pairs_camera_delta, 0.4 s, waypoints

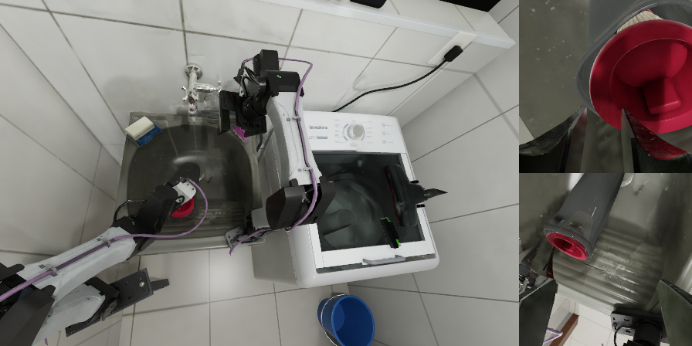R -78 -124 636, -60 7 80, 80 -4 60, 87. L -320 84 722, -8 -38 92, 64 69 34, 29. Camera 783, 22 -41 -89

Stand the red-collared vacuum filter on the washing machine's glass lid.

R: position x=+0 y=+0 z=+0 | L: position x=+2 y=-10 z=+8 rotation rx=+0.1 ry=+0.3 rz=+0.0 grip=+1
